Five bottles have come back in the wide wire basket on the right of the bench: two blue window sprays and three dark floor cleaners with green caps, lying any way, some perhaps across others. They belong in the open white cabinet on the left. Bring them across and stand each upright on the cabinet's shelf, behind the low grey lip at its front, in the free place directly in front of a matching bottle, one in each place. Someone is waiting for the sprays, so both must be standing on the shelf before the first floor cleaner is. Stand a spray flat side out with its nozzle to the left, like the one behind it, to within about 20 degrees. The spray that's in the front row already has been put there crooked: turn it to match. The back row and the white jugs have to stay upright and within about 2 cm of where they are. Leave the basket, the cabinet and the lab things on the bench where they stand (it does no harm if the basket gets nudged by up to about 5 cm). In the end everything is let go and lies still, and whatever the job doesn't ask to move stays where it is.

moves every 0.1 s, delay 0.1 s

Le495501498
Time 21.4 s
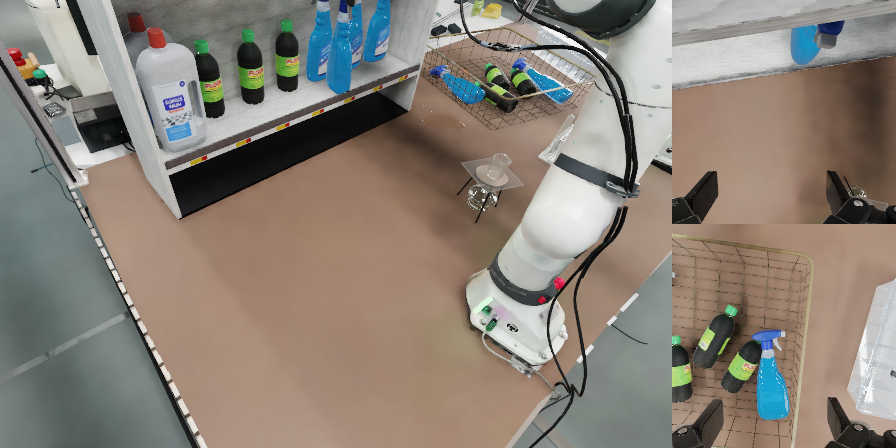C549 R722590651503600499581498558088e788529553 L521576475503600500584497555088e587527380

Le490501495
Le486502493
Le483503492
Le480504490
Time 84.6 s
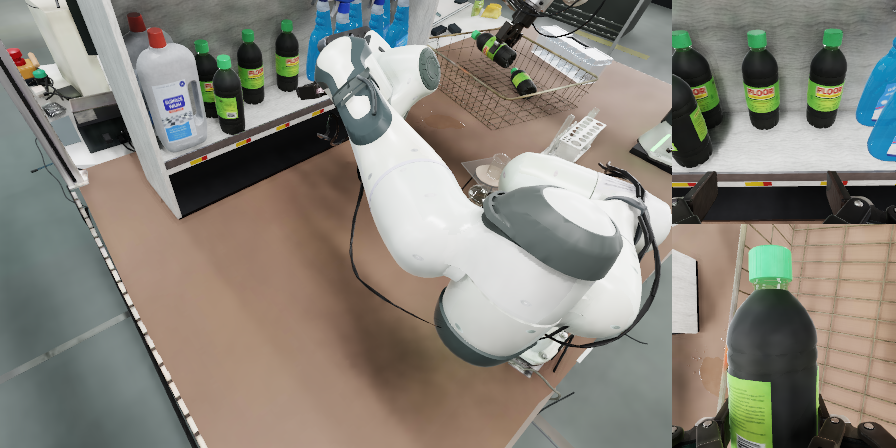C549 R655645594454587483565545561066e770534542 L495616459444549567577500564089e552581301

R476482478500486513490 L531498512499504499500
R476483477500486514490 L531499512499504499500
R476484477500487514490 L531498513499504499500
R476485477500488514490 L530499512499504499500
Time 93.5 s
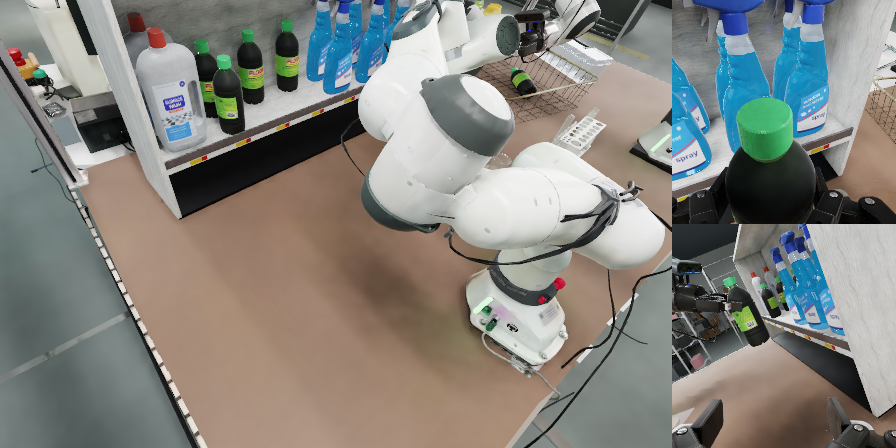C549 R639630553410521461471541587088e774532544 L556611501472550582595500533065e534574338

R526508520494511489500 L473500482500496500490e503510476
R526509520494511489500 L472500481500496500490
R526509520494511489500 L472500482500496500490
R527508521494510489500 L472499483500496500490
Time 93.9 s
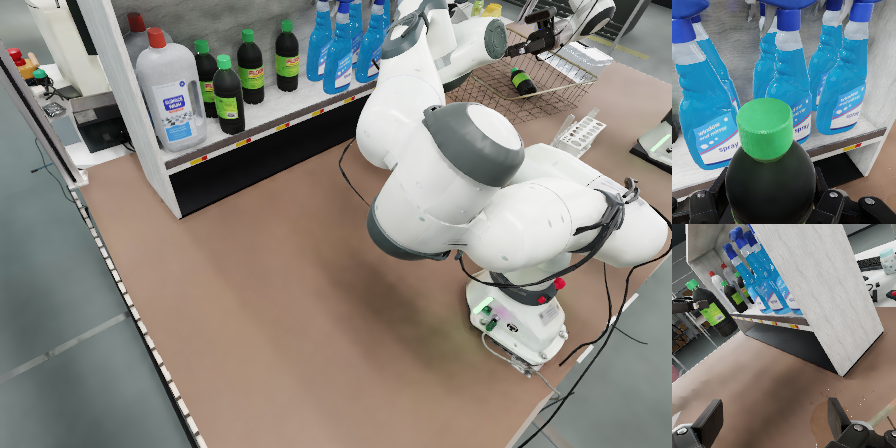C549 R648633561409531471490551586088e780528541 L546611495467550580593500538065e535577329

R527508521494510489500 L472500483500496499490
R527508520494510489500 L473501482500496499490
R527509520495511489500 L473500482500496499490
R527509520495510489500 L473500482500496500490
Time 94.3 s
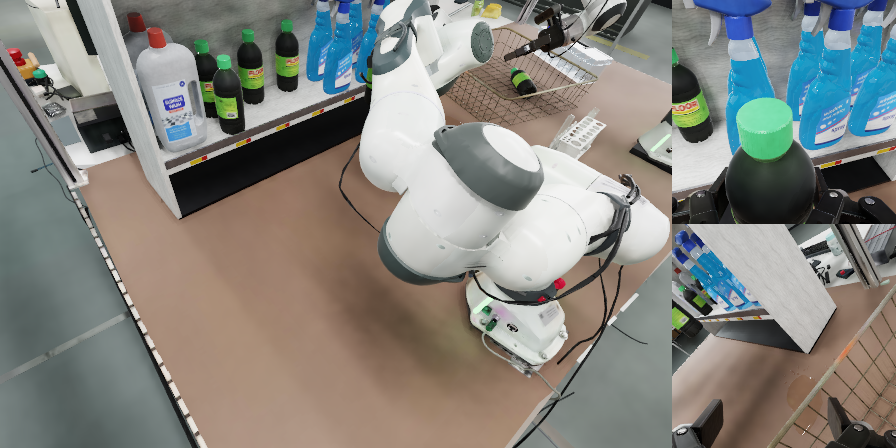C549 R661637571412545484515559580088e786525537 L531612486461550578589500545065e539578321

R527508520494510489500 L473500483500497500490
R527508520493510489500 L473500484500497499490
R527509520494510489500 L472500483500496499490
R527509520494510489500 L472500483500496500490e506510486
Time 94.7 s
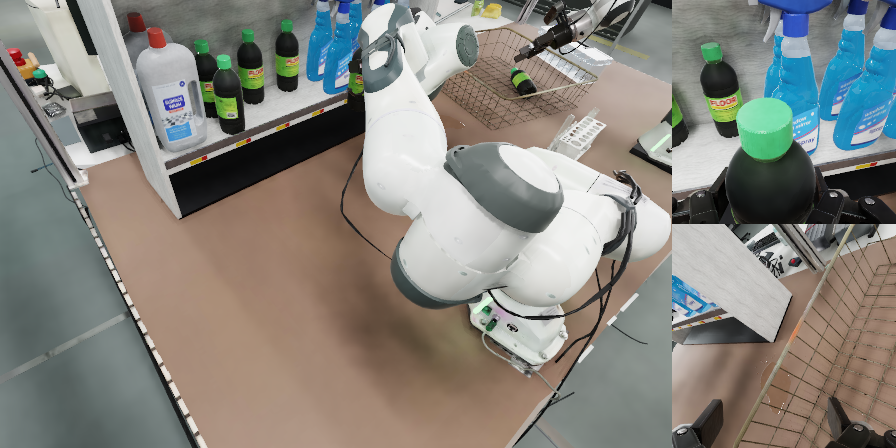C549 R670640579417555491533562571088e790524535 L521612480457550575587500550065e542579315

R527509521494511488500 L473500484500496500490e505510487
R527508520494510488500 L472500484500496499490
R526507519494510488500 L472500484500496500490
R527508520494510489500 L473499484500496500490
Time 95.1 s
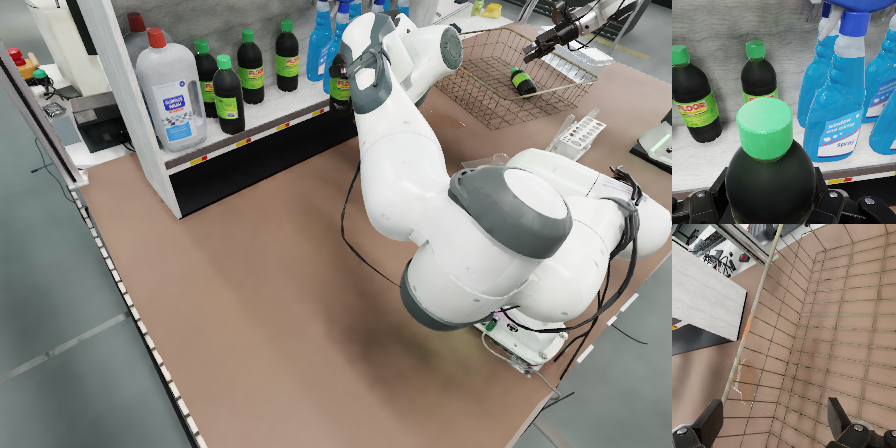C549 R681644588426568498554560559088e792523534 L508612473452550572583500556065e544582310

R528509521494510489500 L474500484500496499490
R528509520494510489500 L476500486500497499490
R527508521494511488500 L478499487500498500490
R527507520494511488500 L479500488501497500490
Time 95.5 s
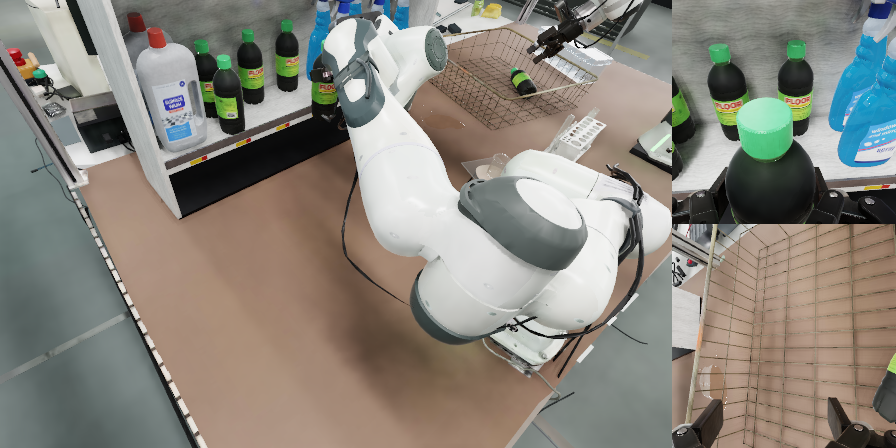C549 R693648596438578502571555543088e794523534 L497612466448550569580500561065e547583306

R527508520494510488500 L480500488501497499490
R528508521494510489500 L483499490501498500490
R527508521493510489500 L485499492500498500490
R526508520494510489500 L487500492
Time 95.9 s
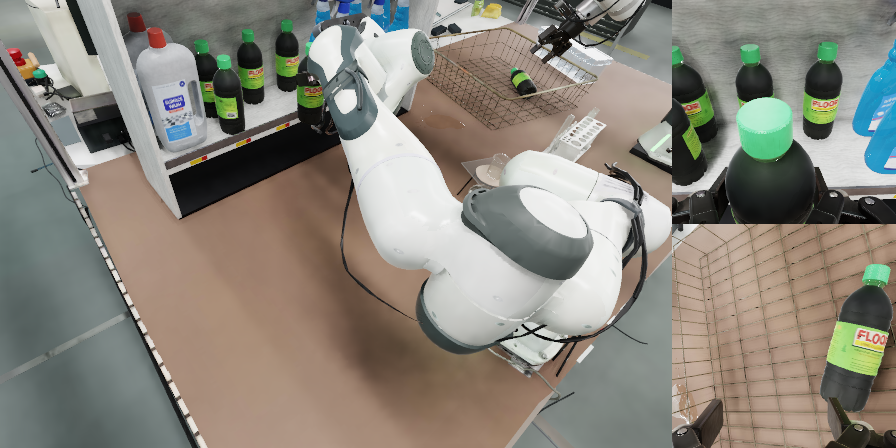C549 R704651605452587503585546526088e795523535 L489612461444550566577500564065e548584304

R526508520494510488500 L487500492500498500490
R522510519495509489500 L489500493
R520512518495508490500 L491499494
R512517515496507493500 L493499496501499499490
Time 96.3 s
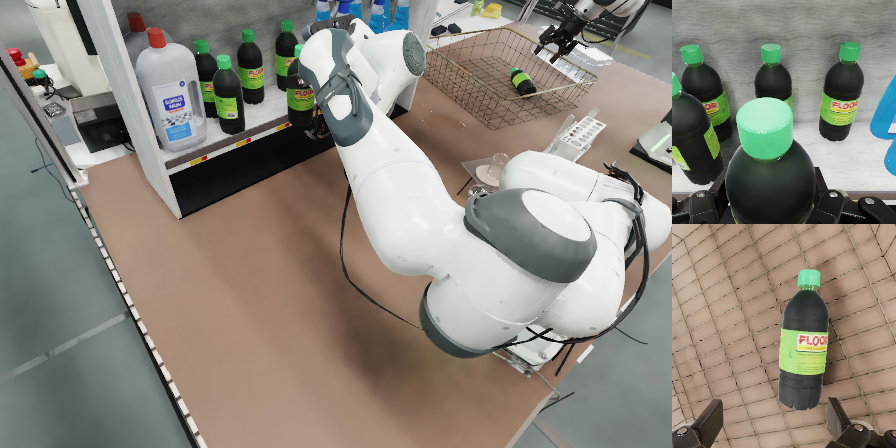C549 R715656613468595501594532508088e795524539 L483612458442550565575501566065e549584303

R507520511497505495500 L492499496
R500520507499502497500 L497499498
R498519505
R495516503 L502500501
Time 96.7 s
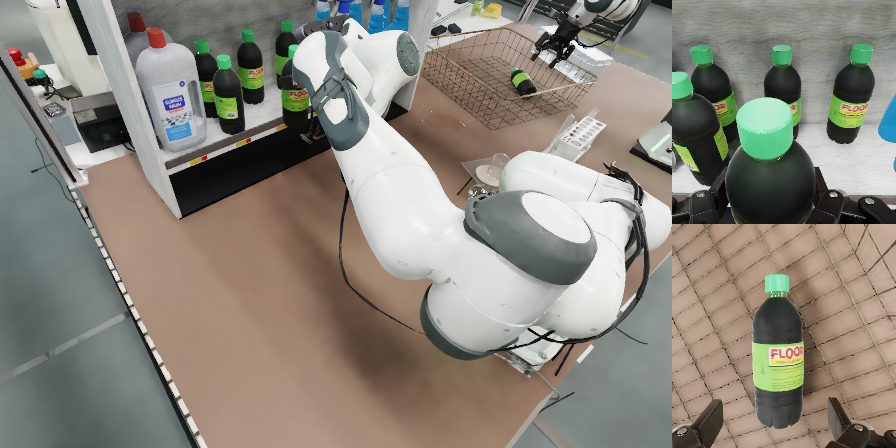C549 R717664616473596499596527503088e790526545 L480612457442550564574500567065e549584303

R494514502
R495510502
R496508502
R496506501
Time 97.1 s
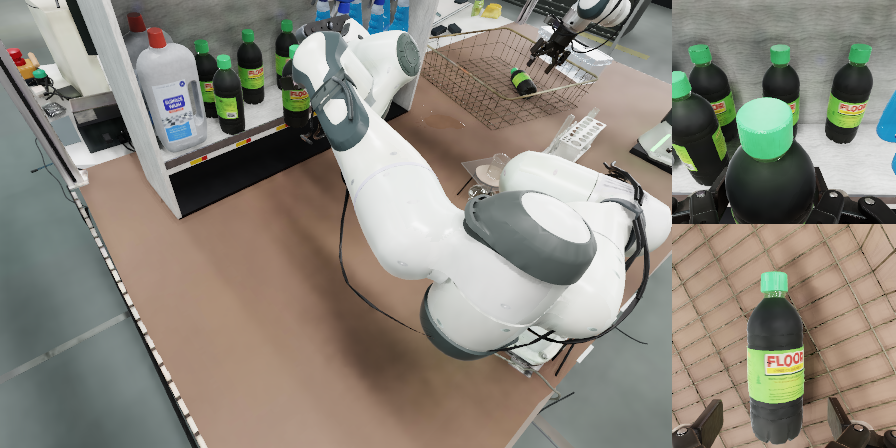C549 R716668616473596499596527503088e787528548 L481612457442550564574499567065e549585303

R496507501
R496507501
R496507502
R496506502
